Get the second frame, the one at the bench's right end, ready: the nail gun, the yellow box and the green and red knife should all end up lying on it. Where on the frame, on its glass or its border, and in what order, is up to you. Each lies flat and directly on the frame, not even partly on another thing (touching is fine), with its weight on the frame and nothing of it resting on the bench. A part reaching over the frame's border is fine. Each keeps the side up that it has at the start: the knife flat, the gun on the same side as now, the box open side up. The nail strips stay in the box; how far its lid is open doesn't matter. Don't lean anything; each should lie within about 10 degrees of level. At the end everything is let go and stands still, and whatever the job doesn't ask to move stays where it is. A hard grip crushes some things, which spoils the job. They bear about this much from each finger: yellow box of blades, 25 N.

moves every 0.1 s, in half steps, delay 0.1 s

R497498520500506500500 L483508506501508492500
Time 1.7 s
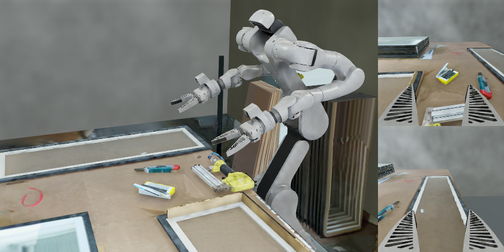C520 R480659764412537470468501595119e638606797 L528661638415539465463504593119e677606695

R493496542500510500500 L467514514504514484500
R491492565500516500500 L450512520504520482495
R490488573500518500500e504490506 L443512522504522482495
R491490559500514500500e501490520 L451504518503516486500
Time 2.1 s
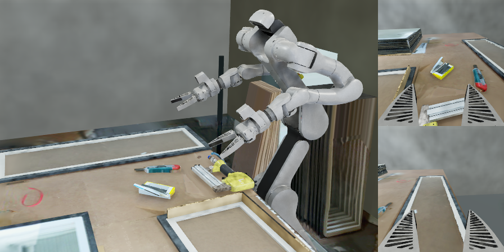C520 R478658775410537479477501597119e639606795 L521666641418552476475505597114e670619685

R493492555500512500500 L449502517501516485500
R491490565500516500500 L443510522502520482500
R491492559500516500500 L448504515501516485500
R493494559500516500500e499498521 L446502514500518494491
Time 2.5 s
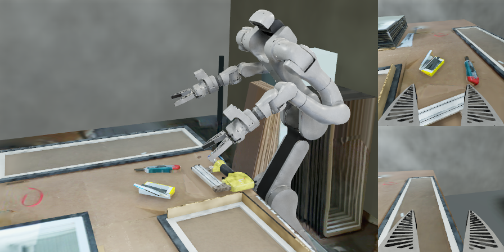C520 R477657786408537487486501599119e639605797 L512669645423562486486505599114e655636667

R494496540500510500500e497494537 L464504512502510490491
R494496540502508501500 L462510511502510482500e422442294
R495496543500510500500 L466514511500510477500e407428289
R493494555500514500500 L451520516501512468495e354428276
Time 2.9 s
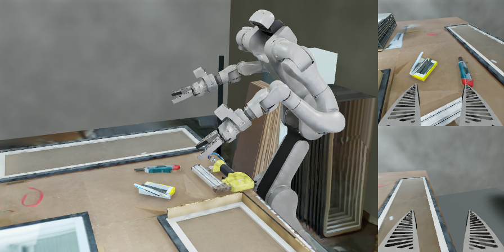C520 R475656795407537494494501600119e638605800 L506672651424564494494502600104e644638651

R492492563500516500500e495506519 L440524518501514462495e316402264
R491492560500514500500e493504530 L437524515501514458500e299366264
R491494552500512500500 L437530509498506454494e281284255
R492494557500514500500 L440538495494496453494e258232277
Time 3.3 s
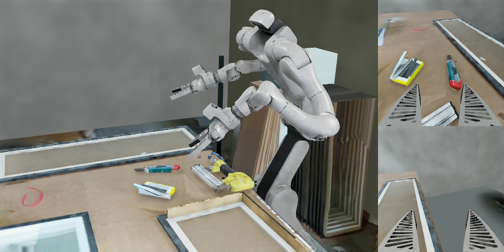C520 R474654807407537503504501600119e637607802 L495674667429570508507496600096e625628629

R491494559500514500500e490512516 L449548458488482453500e262214325
R493496547500512500500e491506524 L451552420481468459495e276230385
R495496532500508500500 L444552409482460463495e271238433
R494494528500506500500 L439552405480454467500e257234472
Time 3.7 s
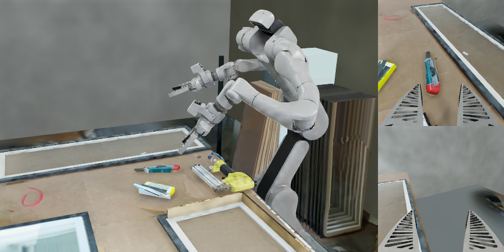C520 R473653816408537511512501599119e636609804 L489678681440578515516493599089e598609610

R498498518 L432552396479454469500e275262496
R500500506e498492518 L443542372477454475500e321284505
Re499490521 L449528355475456482500e365308508
L455512351474462490500e405336510
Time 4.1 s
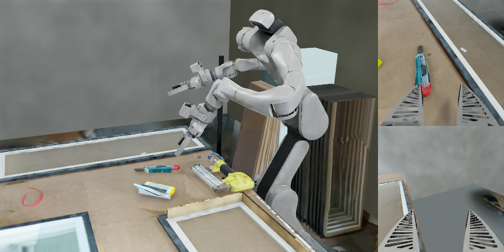C520 R472653819408537513514501599119e635609805 L486685687449585513510491599087e576593607

L444502379478470496500e421374518
L435490423485480501500e432416524
L428474480493492506500
Re500490517 L463498514
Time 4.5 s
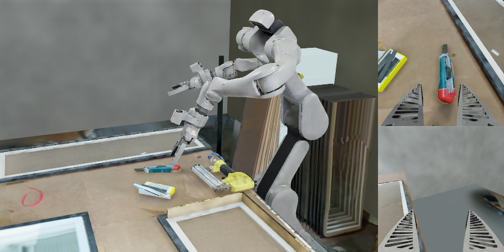C520 R472653819408537512514501599119e635609807 L478688672452588497495501600087e562575610

Re499488521 L486506510
L490506509e476478514
L490508509e472472517
L476494506499500502500
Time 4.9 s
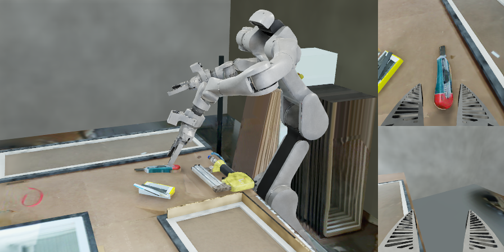C520 R472653819408537513514501599119e635607809 L475690674453588497495501600087e556573613

L481496506
L489504507
Re498490518 L491504507501502498500e482478515
Re499488521 L493506508e479472518
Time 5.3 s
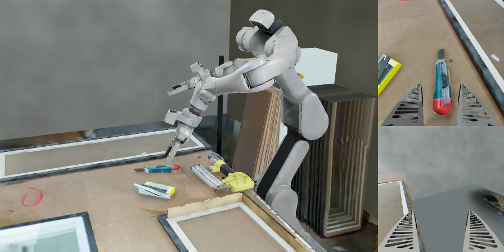C520 R472653819408537513514501599119e635607809 L473691675453588496495501600087e553571615

L483494505
L488494504
L496498500
hold
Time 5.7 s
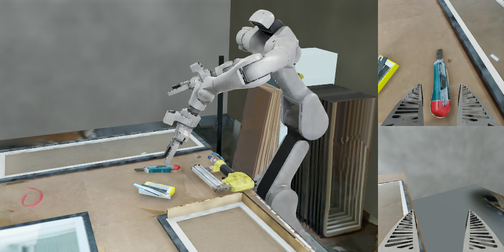C520 R472653819408537513514501599119e635606811 L472691675453588497496501600087e551568618

hold
hold
hold
hold
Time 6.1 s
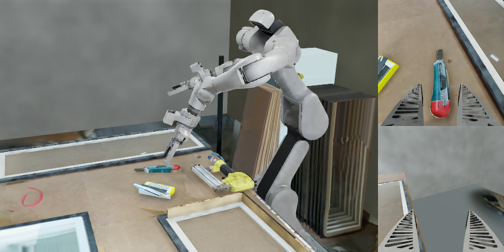C520 R472653819408537513514501599119e635606812 L472691675453588497496501600087e551568618

L494514500
L489526500502502501500
L489530500
L492524499500504500500e482494515
L496520500e481488516
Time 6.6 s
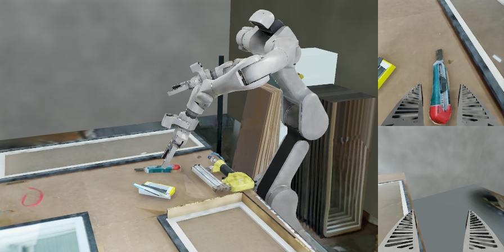C520 R472653819408537513514501599119e635606812 L471697675454589498497500600087e549570619

L487502500
L491504501499500502495
L496508500500500500495
L497512501e487492512
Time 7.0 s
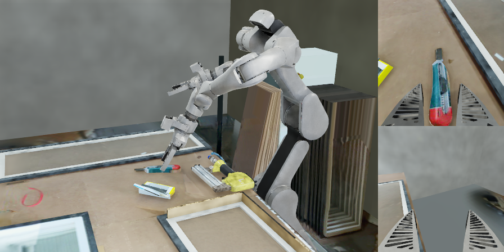C520 R472653819408537513514501599119e635606812 L469697675453588498497500600082e547568621

L498512499e486490514
L491504501
L493504502
L499506502
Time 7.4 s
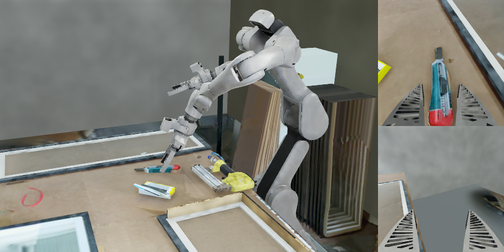C520 R472653819408537513514501599119e635606812 L468699675453588498497500600082e545568622

L502504501
hold
hold
L502502501498502499460
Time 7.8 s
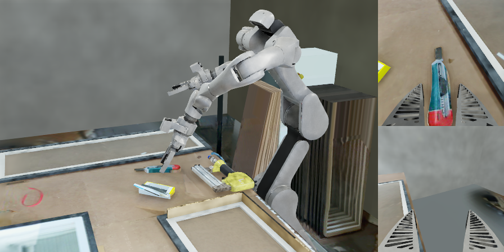C520 R472653819408537513514501599119e635606812 L468699675453588498497500600082e545568623

L502502501498500499460
L501502498500500500460
L501502498500500500460
L501502498500500500460
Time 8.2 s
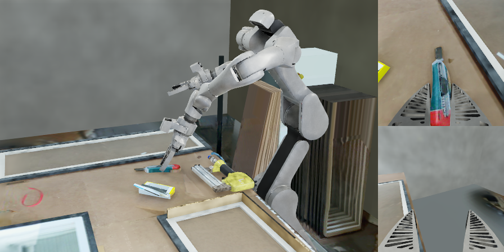C520 R472653819408537513514501599119e635606812 L468700675453588499498500600049e545568623

L503502499498500499460
L503492499
L503482499
L499460502
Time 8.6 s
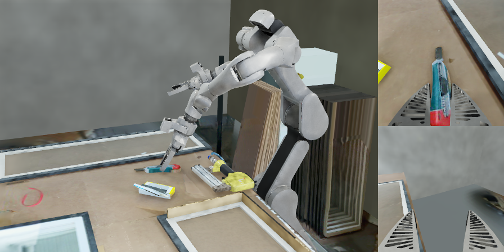C520 R472653819408537513514501599119e635606812 L469699675453588498497501600049e545566622

L497444503
L496444500
L497450501e509454503
L497470501e502466505
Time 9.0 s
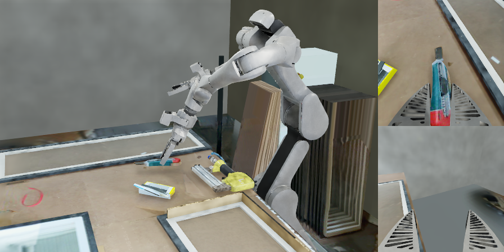C520 R472653819408537513514501599119e635606812 L469690675454589498497501600049e547562622

L492482504
L498494506
L500496504
L500498504
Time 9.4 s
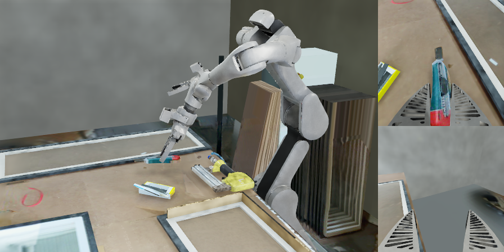C520 R472653819408537513514501599119e635606812 L468688675453588498497501600049e547559623

hold
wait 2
L473498533502512501490
L446498561502524501490
L423500581498532499490
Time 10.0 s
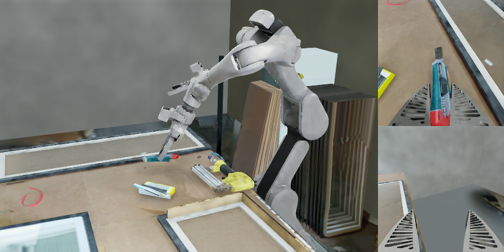C520 R472653819408537513514501599119e635606812 L465687680453588501503500600049e545558625

L417502591498536499490
L415502597497538501490
L417504593497538501490e447522581
L415504597498538499490e450530588
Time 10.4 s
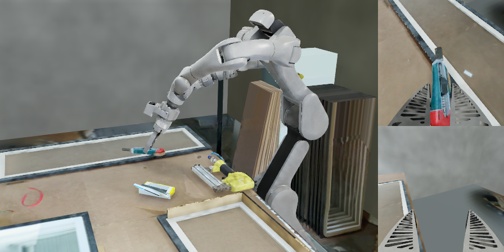C520 R472653819408537513514501599119e635606812 L445686701454588515531500595049e533559642

L421512592497536497490
L432522581496532499490
L438528575497528501490
L461538549498518499490
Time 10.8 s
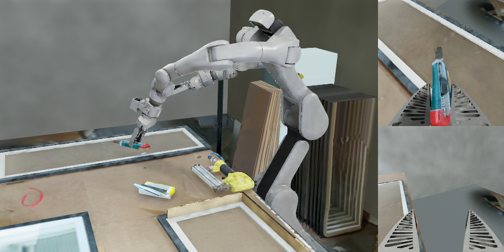C520 R472653819408537513514501599119e635606812 L431689717459588524552501586048e525564660

L479544528498510499490
L492540510e496538522
L499532504e498530506
L505522498501498498523
